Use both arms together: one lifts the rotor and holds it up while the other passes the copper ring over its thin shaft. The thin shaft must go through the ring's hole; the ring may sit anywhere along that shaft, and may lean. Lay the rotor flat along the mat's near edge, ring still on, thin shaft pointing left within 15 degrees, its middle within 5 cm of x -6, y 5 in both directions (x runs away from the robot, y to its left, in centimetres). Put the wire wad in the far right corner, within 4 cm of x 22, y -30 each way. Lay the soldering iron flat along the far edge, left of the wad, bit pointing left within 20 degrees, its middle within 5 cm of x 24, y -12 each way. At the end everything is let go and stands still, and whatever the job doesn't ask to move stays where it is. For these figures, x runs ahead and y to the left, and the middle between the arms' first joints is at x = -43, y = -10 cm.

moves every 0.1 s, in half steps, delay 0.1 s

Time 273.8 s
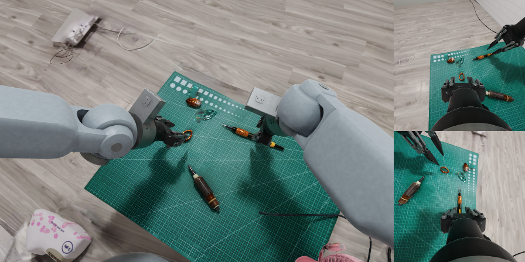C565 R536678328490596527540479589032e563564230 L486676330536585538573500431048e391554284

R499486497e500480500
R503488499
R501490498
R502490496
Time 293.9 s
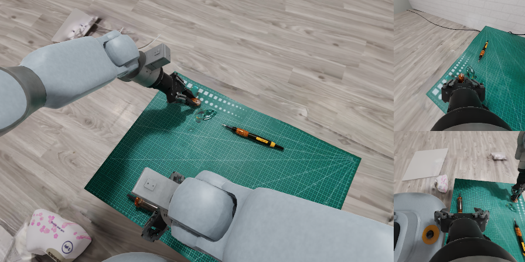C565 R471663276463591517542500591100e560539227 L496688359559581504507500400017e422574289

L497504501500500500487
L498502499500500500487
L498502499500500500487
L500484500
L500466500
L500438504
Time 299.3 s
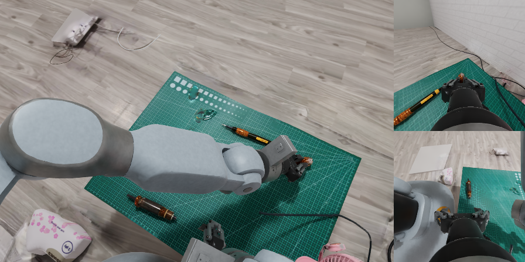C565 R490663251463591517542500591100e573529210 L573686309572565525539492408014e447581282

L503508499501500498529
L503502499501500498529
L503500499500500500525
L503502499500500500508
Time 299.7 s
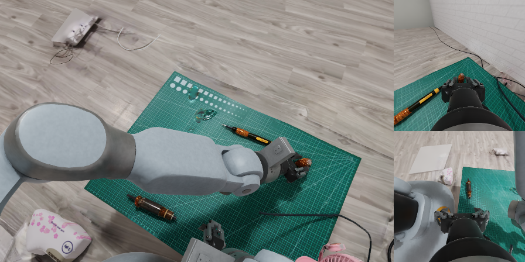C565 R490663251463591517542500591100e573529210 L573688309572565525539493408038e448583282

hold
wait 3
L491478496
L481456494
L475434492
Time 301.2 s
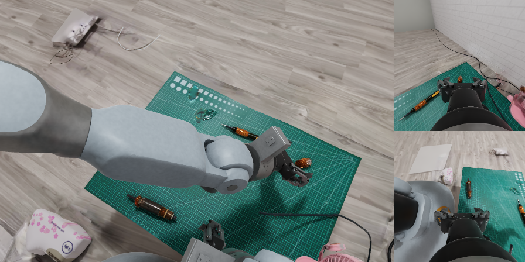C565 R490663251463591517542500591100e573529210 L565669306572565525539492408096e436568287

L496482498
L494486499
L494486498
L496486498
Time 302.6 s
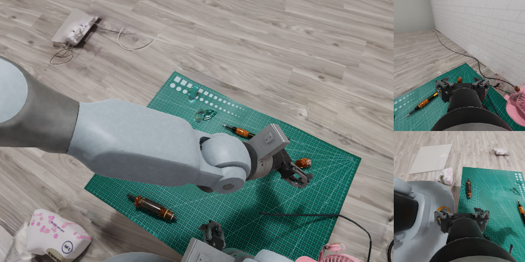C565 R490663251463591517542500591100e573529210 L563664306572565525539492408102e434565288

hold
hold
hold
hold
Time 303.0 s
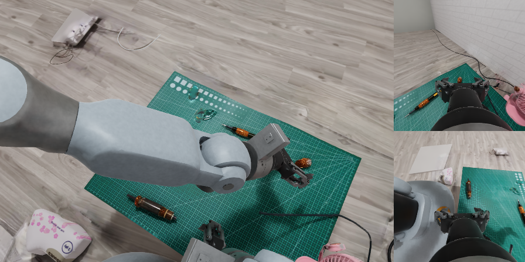C565 R490663251463591517542500591100e573529210 L563664306572565525539492408102e433564288

hold
hold
hold
hold
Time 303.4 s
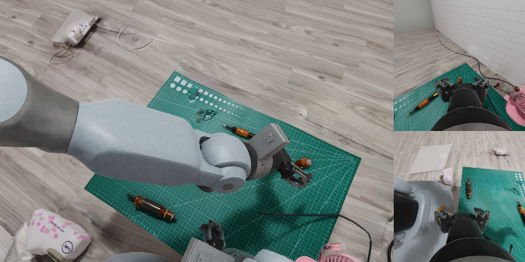C565 R490663251463591517542500591100e573529210 L563664306572565525539492408102e433564288

hold
hold
hold
hold
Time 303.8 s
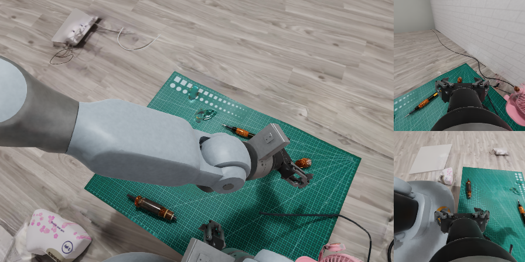C565 R490663251463591517542500591100e573529210 L563664306572565525539492408102e433564288

done
